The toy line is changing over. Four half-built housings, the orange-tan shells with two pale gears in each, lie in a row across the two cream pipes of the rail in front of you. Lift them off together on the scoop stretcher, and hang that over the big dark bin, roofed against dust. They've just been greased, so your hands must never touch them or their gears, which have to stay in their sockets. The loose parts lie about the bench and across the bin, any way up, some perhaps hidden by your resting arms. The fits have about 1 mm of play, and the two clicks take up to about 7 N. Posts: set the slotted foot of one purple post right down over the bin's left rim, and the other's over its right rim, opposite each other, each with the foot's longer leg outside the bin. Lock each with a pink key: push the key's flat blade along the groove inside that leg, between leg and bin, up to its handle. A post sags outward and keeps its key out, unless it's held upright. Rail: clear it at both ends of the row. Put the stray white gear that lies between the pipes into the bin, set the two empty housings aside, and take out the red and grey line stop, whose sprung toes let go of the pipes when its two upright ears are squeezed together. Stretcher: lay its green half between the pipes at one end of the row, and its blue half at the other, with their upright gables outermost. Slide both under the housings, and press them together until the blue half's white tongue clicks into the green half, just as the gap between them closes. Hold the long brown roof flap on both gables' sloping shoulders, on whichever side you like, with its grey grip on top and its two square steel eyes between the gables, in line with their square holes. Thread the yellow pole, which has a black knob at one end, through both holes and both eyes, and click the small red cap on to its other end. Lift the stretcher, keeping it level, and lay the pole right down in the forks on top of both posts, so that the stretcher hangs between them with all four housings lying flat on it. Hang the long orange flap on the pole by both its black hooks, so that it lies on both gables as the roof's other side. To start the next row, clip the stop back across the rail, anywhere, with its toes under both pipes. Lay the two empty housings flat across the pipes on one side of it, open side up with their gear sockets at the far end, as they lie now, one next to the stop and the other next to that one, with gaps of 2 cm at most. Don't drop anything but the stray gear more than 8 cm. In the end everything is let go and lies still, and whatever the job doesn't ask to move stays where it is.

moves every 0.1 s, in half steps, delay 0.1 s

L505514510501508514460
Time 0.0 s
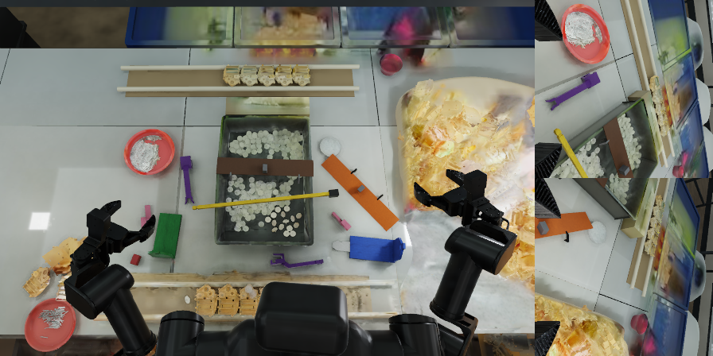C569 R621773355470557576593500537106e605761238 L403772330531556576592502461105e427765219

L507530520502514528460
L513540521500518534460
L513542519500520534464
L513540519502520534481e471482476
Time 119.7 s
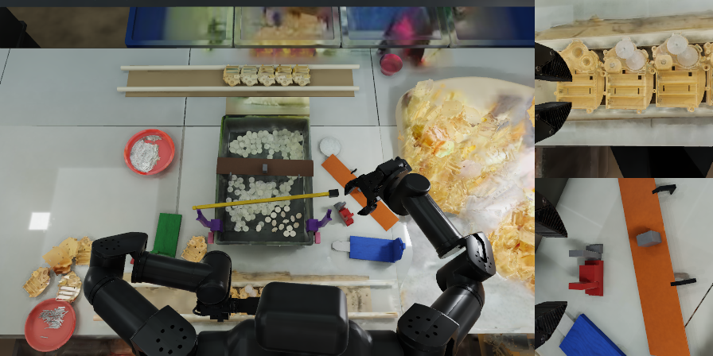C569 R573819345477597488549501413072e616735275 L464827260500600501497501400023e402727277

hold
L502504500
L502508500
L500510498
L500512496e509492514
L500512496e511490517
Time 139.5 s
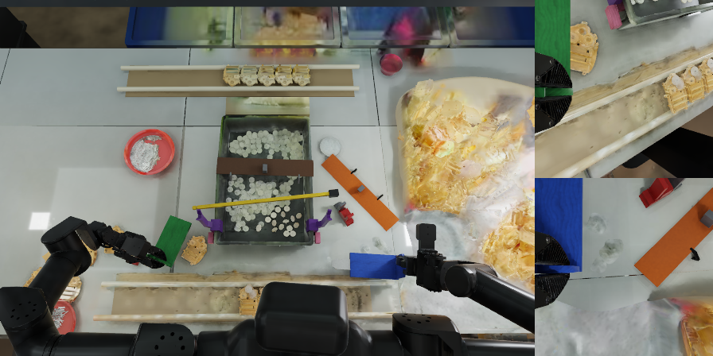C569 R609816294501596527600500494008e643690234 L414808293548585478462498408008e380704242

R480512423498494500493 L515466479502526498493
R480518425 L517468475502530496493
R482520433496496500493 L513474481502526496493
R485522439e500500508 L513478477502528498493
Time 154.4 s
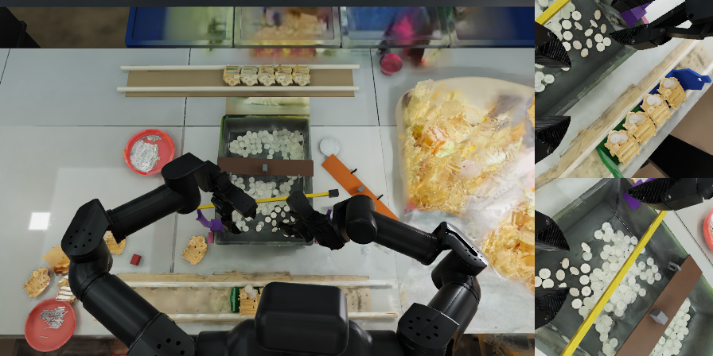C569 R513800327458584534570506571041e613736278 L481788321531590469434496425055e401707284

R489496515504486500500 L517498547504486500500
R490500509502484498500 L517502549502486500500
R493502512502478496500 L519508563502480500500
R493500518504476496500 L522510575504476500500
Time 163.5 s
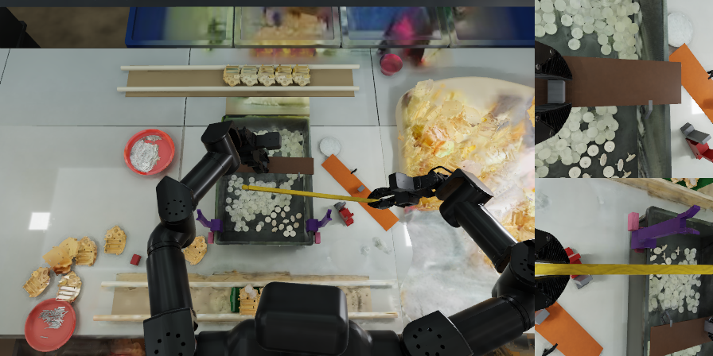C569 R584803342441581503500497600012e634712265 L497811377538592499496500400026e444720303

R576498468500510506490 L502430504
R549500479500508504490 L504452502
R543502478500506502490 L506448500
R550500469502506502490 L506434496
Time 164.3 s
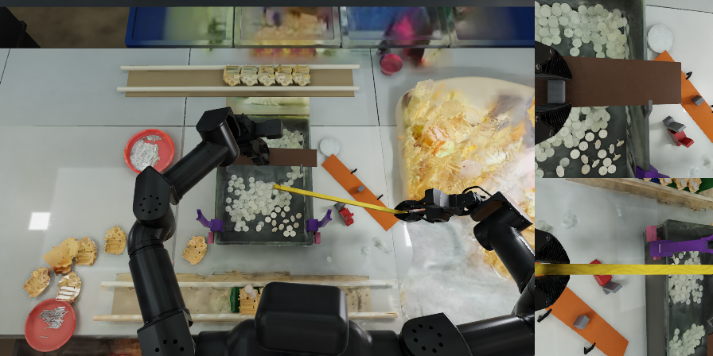C569 R604801332438578510510494599012e640708253 L497789376538592499496500400026e434708304

R568506456500508496490 L505420486500500498490
R544506470500506498490 L508444492
R540506470500504498490 L509452479496498496490
R548508461500504496490 L508448462488496495490
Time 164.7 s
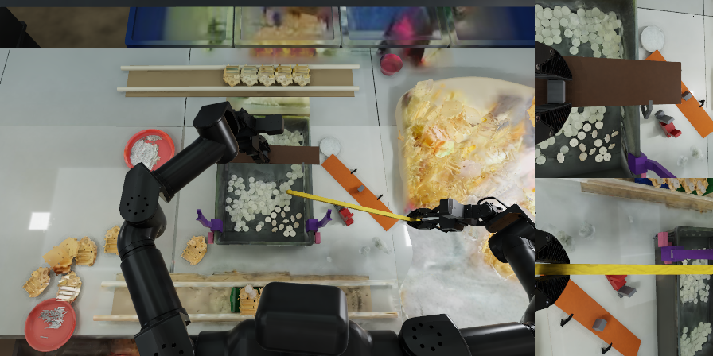C569 R614802325439578513513493599012e641706248 L498778372539592498497499400026e430703303

R566510452500506492490 L510434457488496493490
R542506468500504494490 L509452475494498494490
R538508468500504494490 L508470464492498496490
R546510459500502494490 L509478441486496497490
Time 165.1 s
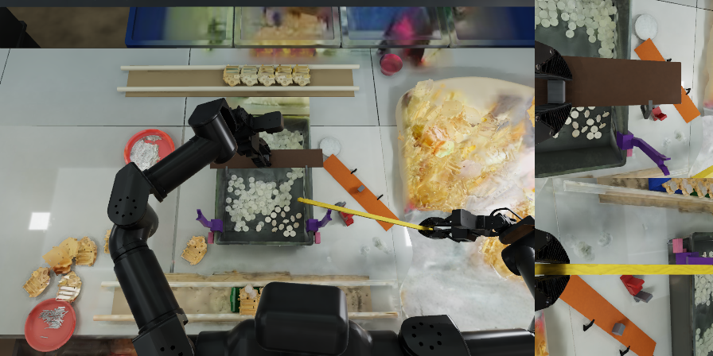C569 R624803318442580515515492599012e642704243 L499769365542590491500491400026e426699302

R557512445498502492490 L512474431484496495490
R540510464498502494490 L510480457492498494490e483504491
R538510464500502492490 L510490457492500496490e483510491
R544512456499500490490 L511496437488498497490
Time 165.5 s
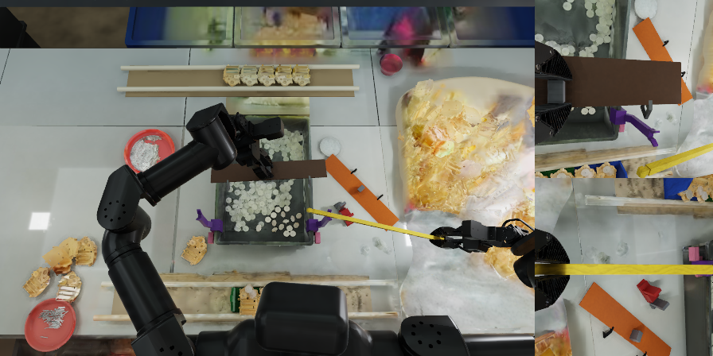C569 R632804311446583516516491598012e643702240 L500766353544588484502482402026e422699300

R555514443497500490490 L514498423486498495490
R536510464498500494490 L509496453492500496490
R536512462498500492490 L507500454490500499490
R542516454497498490490 L511502439486498499490
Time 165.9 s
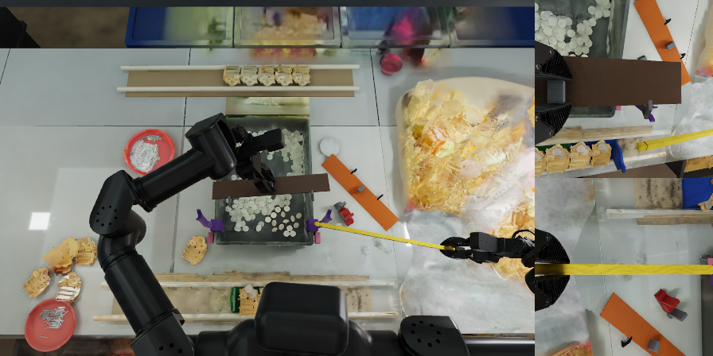C569 R640806303451586515514491599012e643701237 L501766341546586477503473404026e418701298

R553518441495498488490 L512504425484500497490
R536512460496500492490 L509500453490500497490
R532512460496498492490 L507500454490500499490
R539516452497496490490 L511502439488500499490
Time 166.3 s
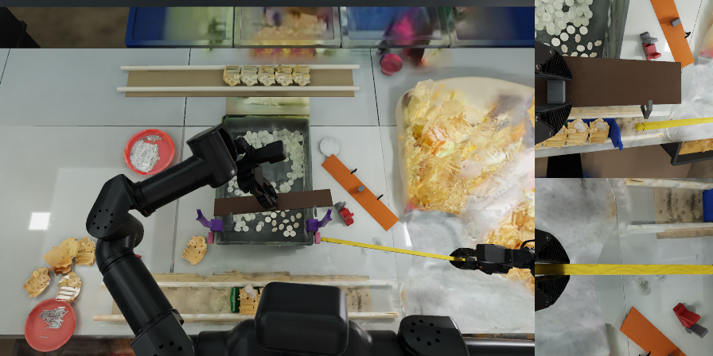C569 R648809294456589512512492599012e643700235 L503767329547583470503464407026e416703297

R549520439495496486490 L512504425486502499490
R534514456495498490490 L507502454492500498490
R528514460496498492490 L507502454492500498490
R535518450495494490490 L509504439488500501490
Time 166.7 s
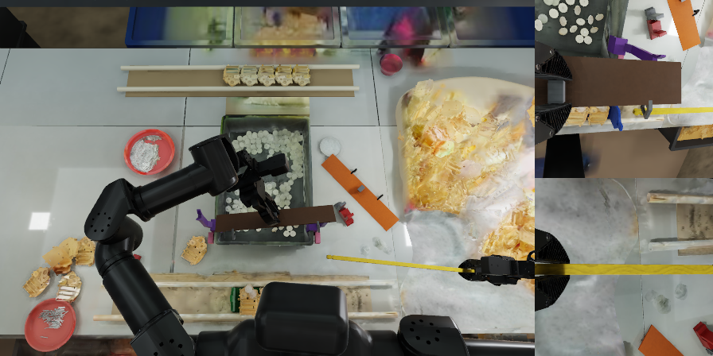C569 R655812286463592509509494599012e644699234 L504768318547580463503457410026e415705296

R545522437493494488490 L512506425484502501490e498504498
R530514458496498492490 L509502453490502499490e498492500
R526516461496496494490 L506508456490504501490
R530520454496494492490e499506510 L507512444486502503490
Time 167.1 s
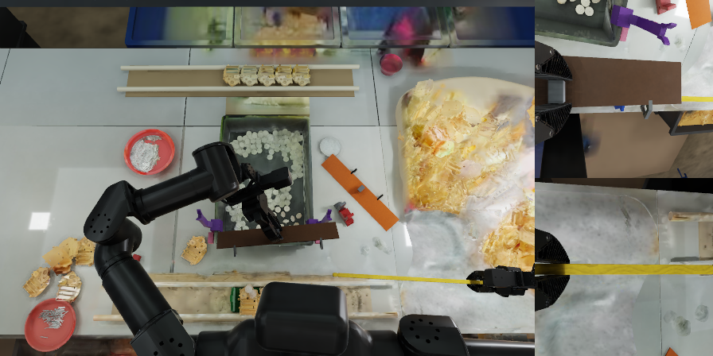C569 R662815277468595506505496600012e644700233 L506770306546577456503449414026e414707295

R537524440491494490490 L510516425482504503490
R524516461494496494490 L509510451488504499490
R507522480498498496490 L510518457488504501490e506500504
R495532484498498498490 L511530447486504503490e510502505
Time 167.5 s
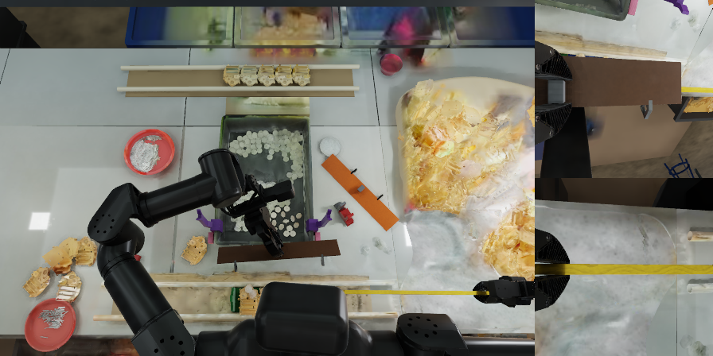C569 R668819269473596502501499600012e643701234 L507773295544573447502441420026e415710295

R491540478496496498490 L507542438484506505490
R495528486 L506526460490504501490
R500510492 L506536468490504501490
R504502496 L508550470490504501490
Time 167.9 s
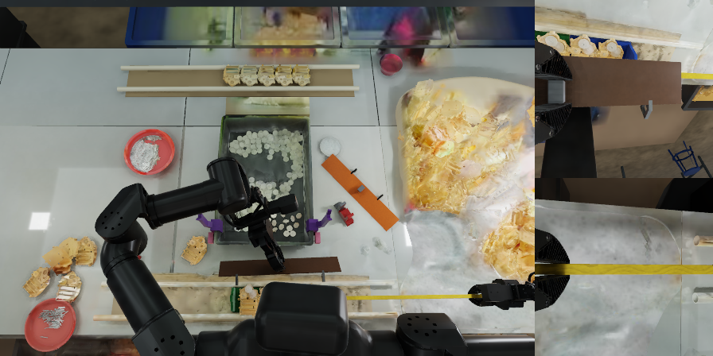C569 R666825267474596500499500600012e643704236 L508779286541569440501434425026e417712296

R502500496 L508564458488504503490e520526503
L506542472492504500490e514512503
L503546482
L505558488
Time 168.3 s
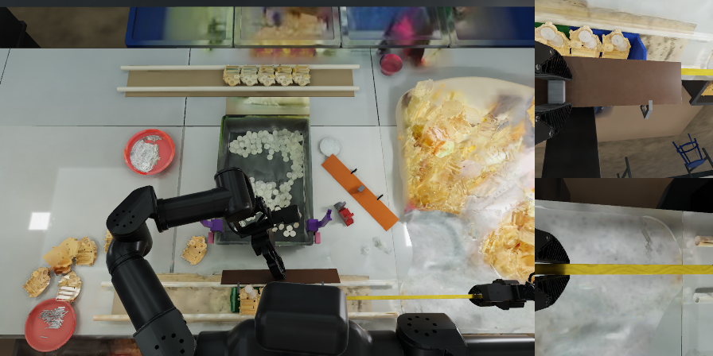C569 R666825266474597500499500600012e643704236 L509790280539566436500430428026e419717296

L503570478
L503546484
L503546490
L506552496
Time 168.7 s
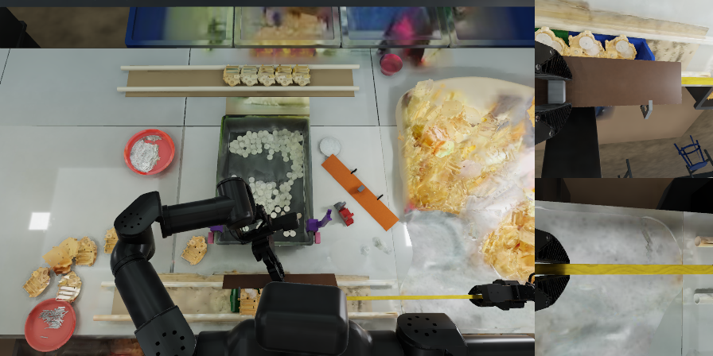C569 R666825266474597500499500600012e643704236 L509801278539566436500430428026e420722294

L503554490
L503542490
L504522496
L504518496
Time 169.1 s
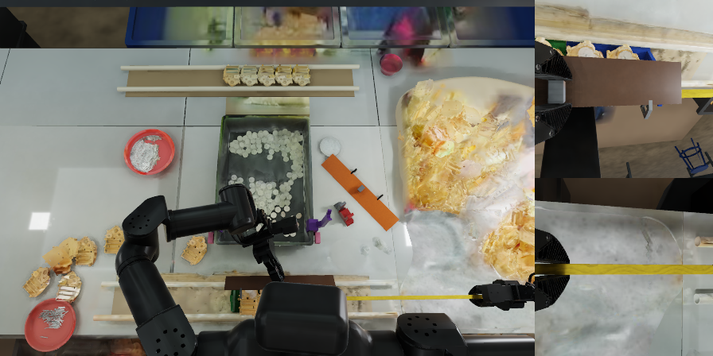C569 R666825266474597500499500600012e643704236 L509811277539566436500430428026e422726294

L506518498
L504520496
L504516498
L504512498
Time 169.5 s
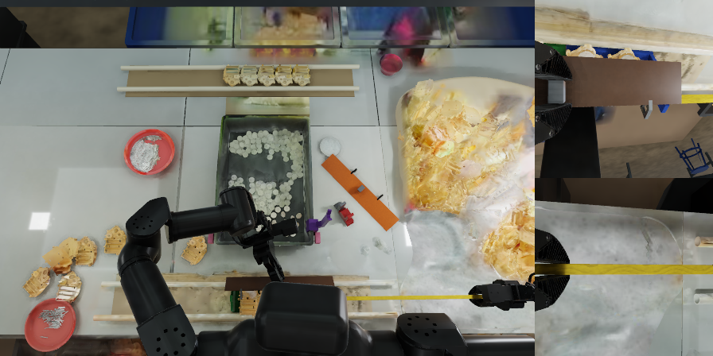C569 R666825266474597500499500600012e643704236 L509814277539566436500430428026e423728293

L504510498
L504510498
L504510498
L504508496
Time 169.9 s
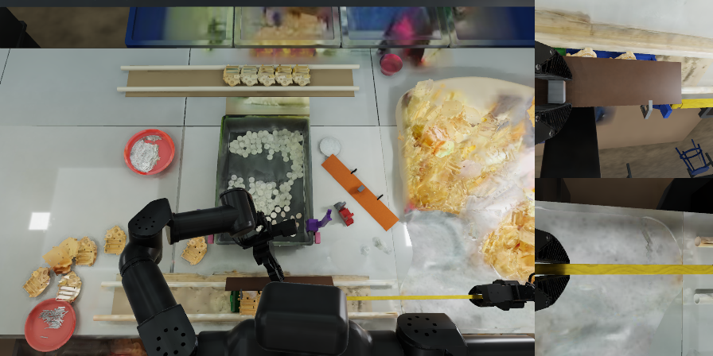C569 R666825266474597500499500600012e643704236 L509817277539566436500430428026e424729293

L504506498
L506502498
L506498498
L504498498
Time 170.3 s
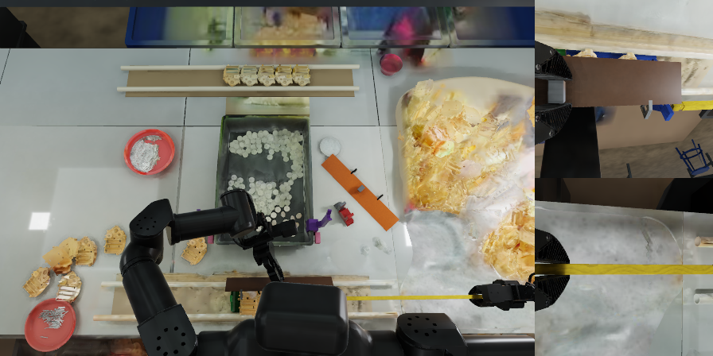C569 R666825266474597500499500600012e643704236 L509818277539566436500430428026e424730293

L504498500
L504498500
L504498500
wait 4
L502508498
L504514496
L502518494
L502516496
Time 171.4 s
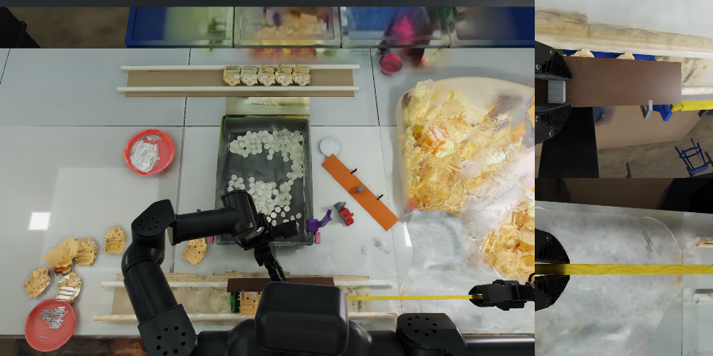C569 R666825266474597500499500600012e643704236 L510819276539566435500430429026e425730293

L500514496
L500510494
L500508492
L499508490
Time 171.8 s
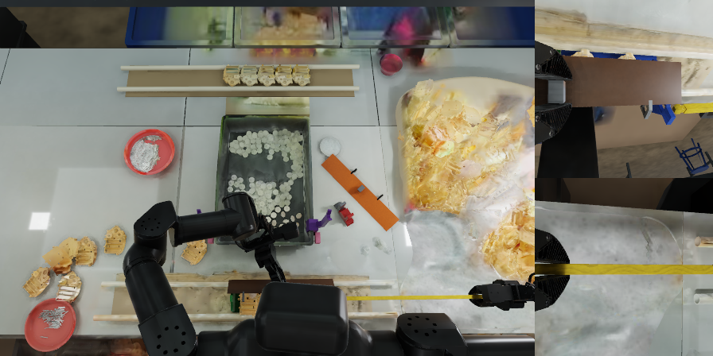C569 R666825266474597500499500600012e643704236 L511822275539566435500430429026e426732292

L499506490
L500504492
L498502496
L496502496
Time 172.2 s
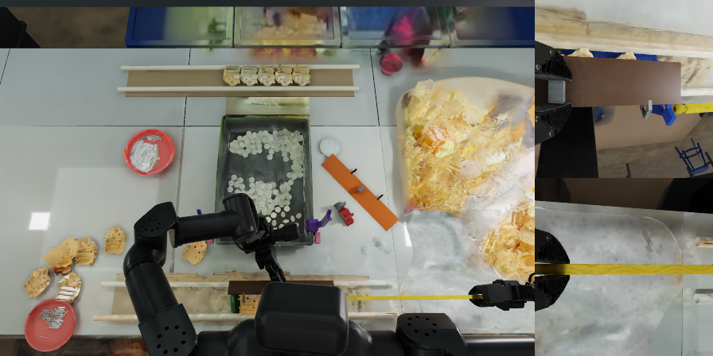C569 R666825266474597500499500600012e643704236 L511822274539566435499430429026e426732292

L496504496
L496502498
L498502498
L498502498
L498502498
R490504501 L498502500
R482506501 L498504500
R482502503 L498504500
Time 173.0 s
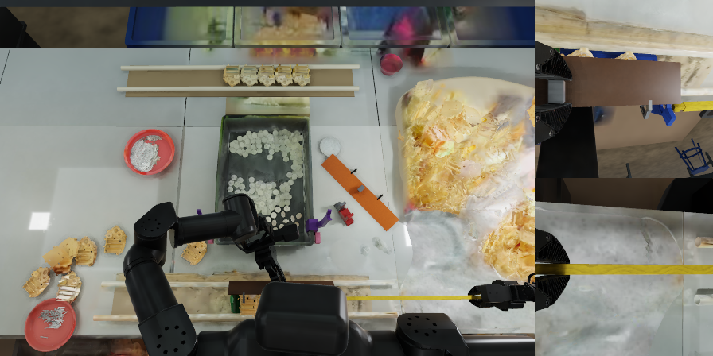C569 R666825266474597499500501600012e643703235 L511822274539566436499430429026e426732292

R488500507 L498504500
R492498506
R490498505
R492498504
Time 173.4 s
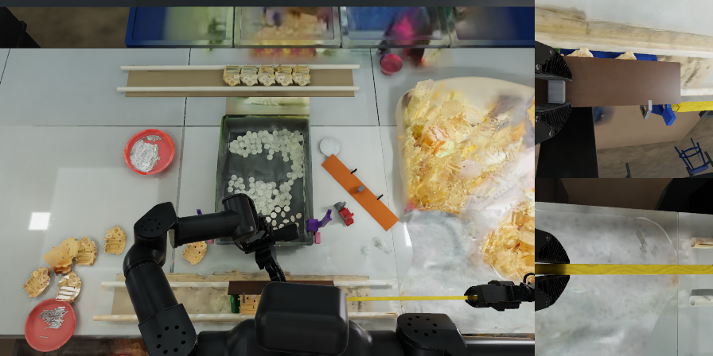C569 R663826266474597499500501600012e643702234 L511822274539565435499430429026e426732292

R492498504
R492498506
R490498507
R486500505
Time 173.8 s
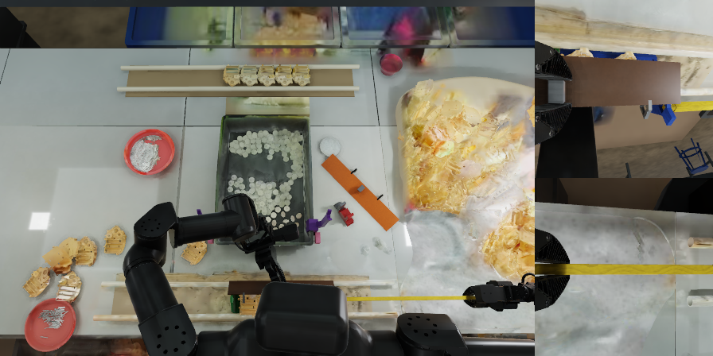C569 R662826266474597499500501600012e643700233 L511822274540565435499430429026e426732292

R490500505
R494498504
R498498504
R498498506
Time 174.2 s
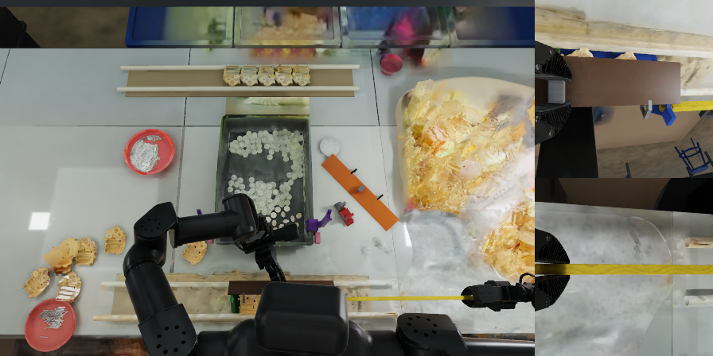C569 R660826266474597499500501600012e644700233 L511822274540565435499430429026e426732292

R498498506
R498498506
R500500504
hold
hold
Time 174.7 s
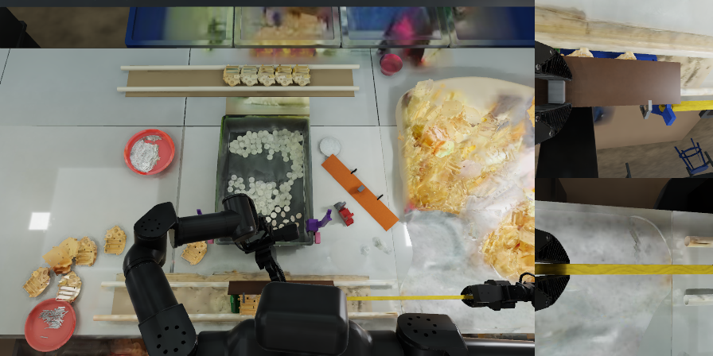C569 R660825266474597499499500600012e644699233 L511822274540565435499430429026e426732292

R498502500 L498504500
R496504500 L498504500
R492504500 L498504500
R488502499 L498504500
R488500499 L498504500
R492500500 L498504500
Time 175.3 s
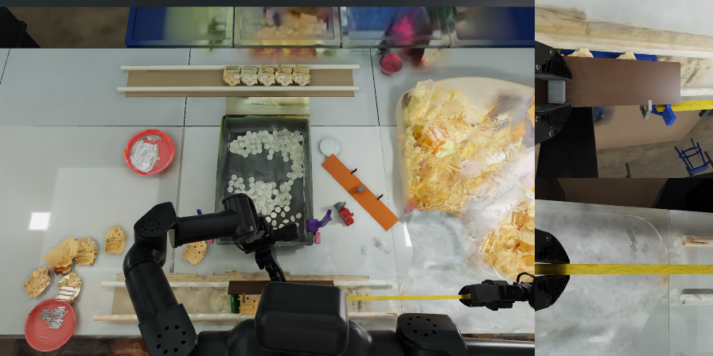C569 R659826266474597500500500600012e644699232 L511822274540565435499430429026e426732292

R490500501
R490500499
R490500499
R490500501
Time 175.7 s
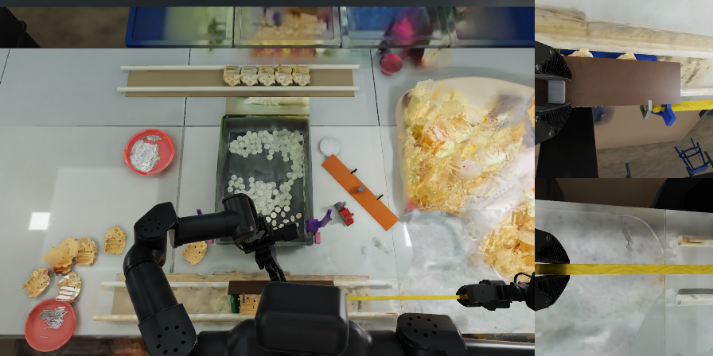C569 R657826266474597500500500600012e644698231 L511822274540565435499430429026e426732292

R490500501
R490500501
R490500499
R488500501
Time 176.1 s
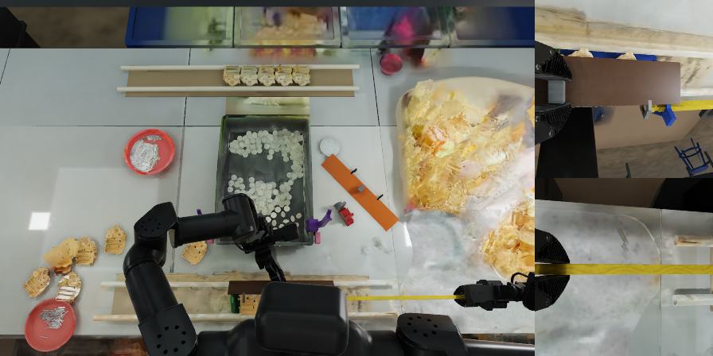C569 R654826266474597500499500600012e644697231 L511822274540565435499430429026e426732292

R490500501
R490500501
R490500499
R488500501
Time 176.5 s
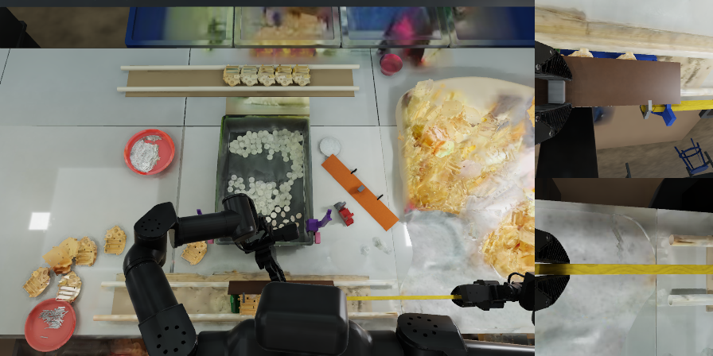C569 R652826266474597499500500600012e644696230 L511822274540565435499430429026e426732292

R492500500
R494500500
R492500500
R490500501
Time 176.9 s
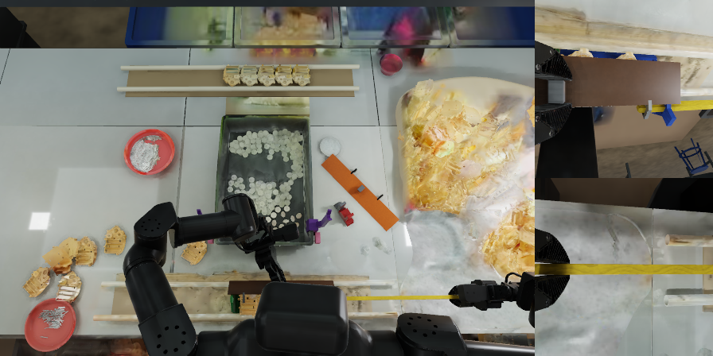C569 R650826266474597499499500600012e644695229 L511822274540565435499430429026e426732292

R490500501
R490498501
R490498501
R490500501
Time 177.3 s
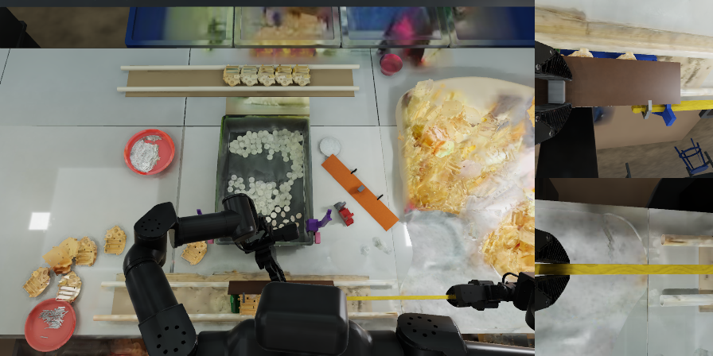C569 R648826266474597499499500600012e644694228 L511822274540565435499430429026e426732292

R490500501
R492500500
hold
hold
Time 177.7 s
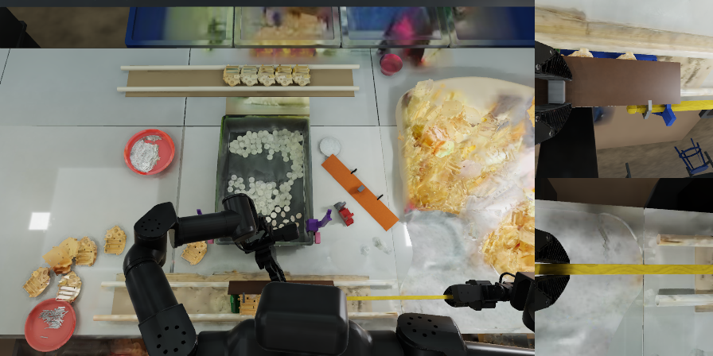C569 R646826266474597499499500600012e644694228 L511822274540565435499430429026e426732292

hold
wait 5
R472500500
R442500499
R438500501
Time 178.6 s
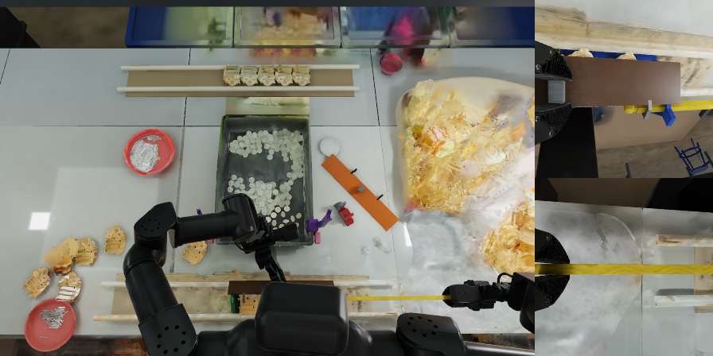C569 R644826266475597499500501600012e643692227 L511822274540565435499430429026e426732292

R436498499
R432500498
R438500499
R438498499
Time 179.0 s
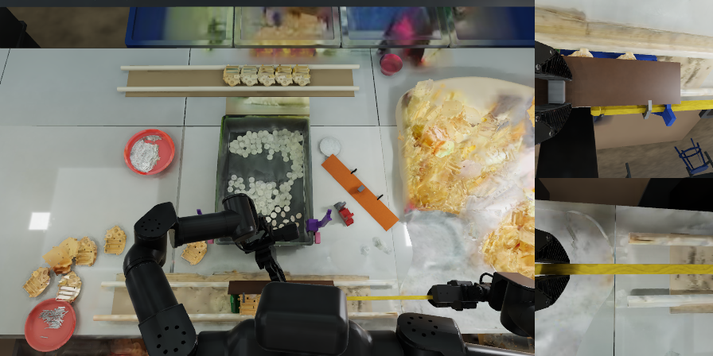C569 R631826266475597500500500600012e643690225 L511822274540565435499430429026e426732292

R432498498
R438500499
R438500499
R432500498
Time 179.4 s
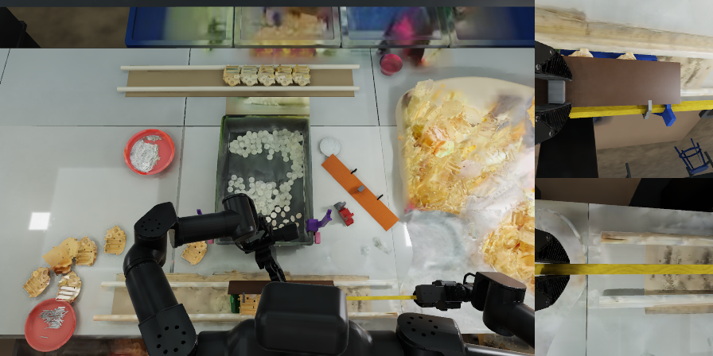C569 R620826266475597500500500600012e643689225 L511822274540565435499430429026e426732292

R436498499
R436500497e501502516
R438500497e501504518
R436500497
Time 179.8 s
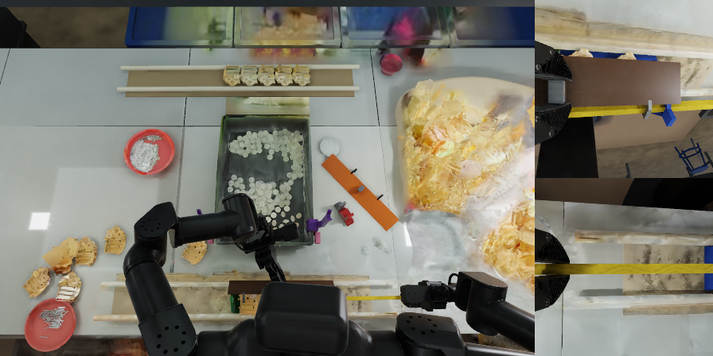C569 R609826266475597500500500600012e643690226 L511822274540565435499430429026e426732292

R462500498
R468500500
R470500500
R466500500
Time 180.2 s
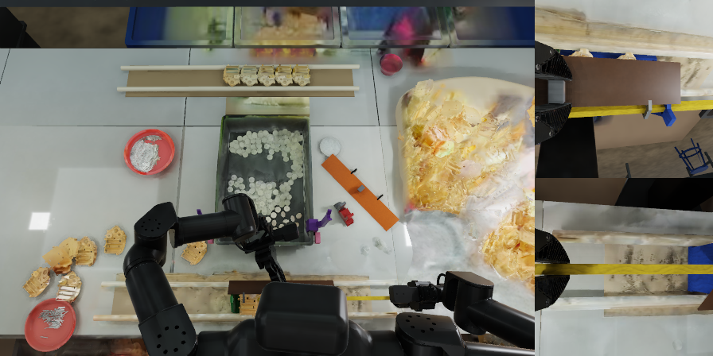C569 R602826266475597500500500600012e643691228 L511822274540565435499430429026e426732292

R472500500
R476500499
R480500499
R480500499
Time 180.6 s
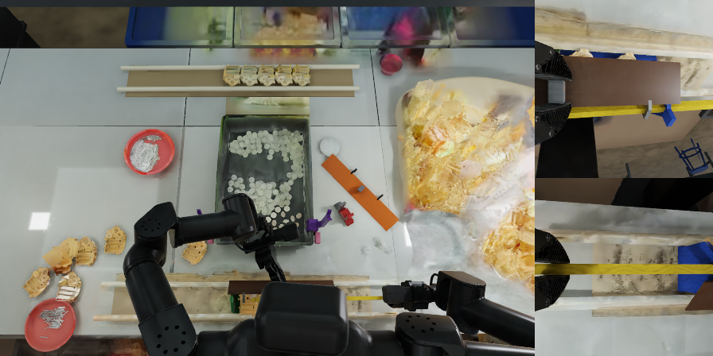C569 R597826266475597500500500600012e644693229 L511822274540565435499430429026e426732292

R480500499
R480500499
R486500499
R492500498
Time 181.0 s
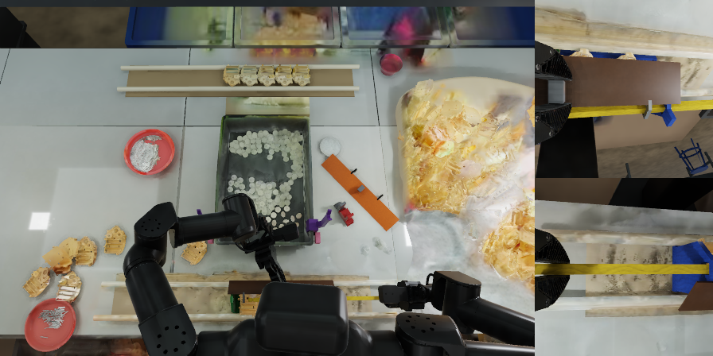C569 R595826266475597500500500600012e644693229 L511822274540565435499430429026e426732292

R494500498
R496500498
R496500498
R496500500
R496500500
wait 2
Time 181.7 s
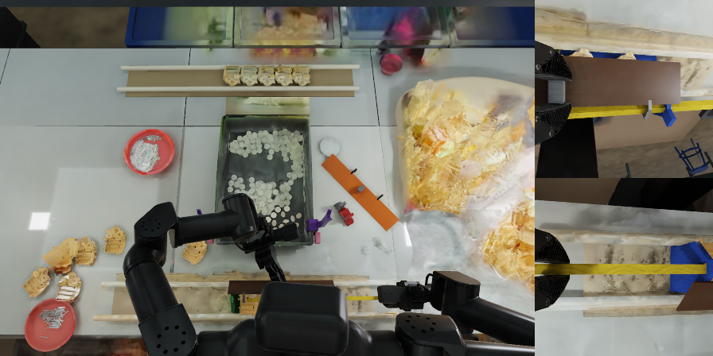C569 R594826266474597500500500600012e644694230 L511822274540565435499430429026e426732292

hold
R498498498 L498500498
R496496498
R492496498
R490498501
R490500501
R488500501
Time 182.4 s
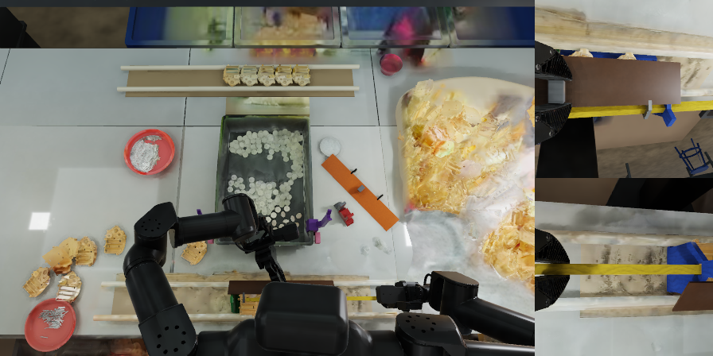C569 R592826266474597500500500600012e644694230 L511822274540565436499430429026e426732292

R490500501
R490500501
R488500501
R486500501
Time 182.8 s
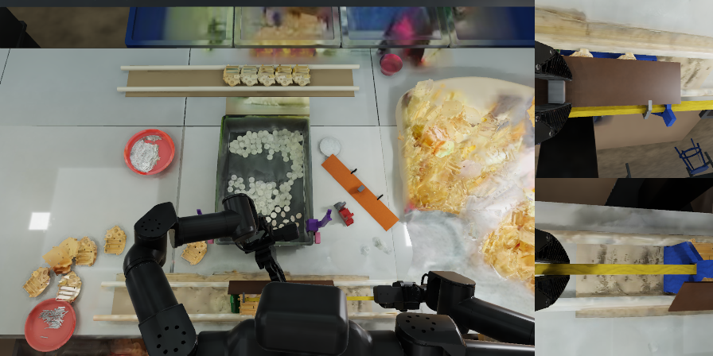C569 R591826265475597499500500600012e644695230 L511822274539565436499430429026e426732292

R500500500 L500500500
R500500500500500500490
hold
hold
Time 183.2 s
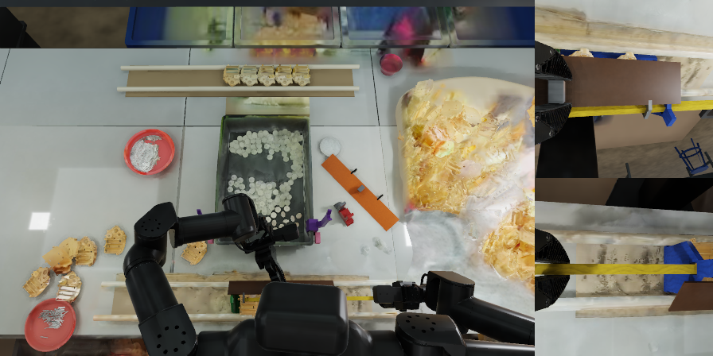C569 R591826266475597500500500600012e644695230 L511822274539565435500430429026e426732292

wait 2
R504500500
R510498499
R516498499500500502490
R516498499
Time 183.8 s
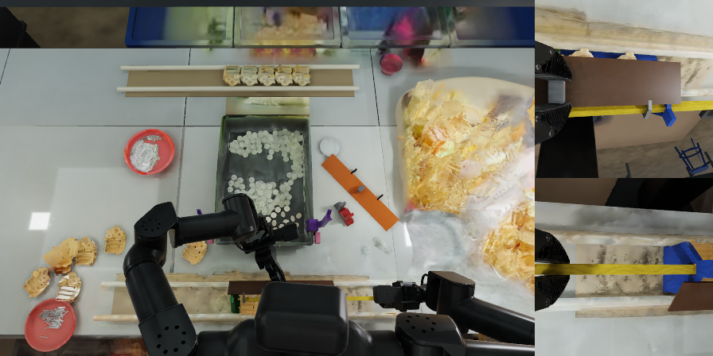C569 R591826265474597500500500600012e644695230 L511822274539565435500430429026e426732292

R514500499
R510502497
R508502500
R508500500
R510500497
R508502500
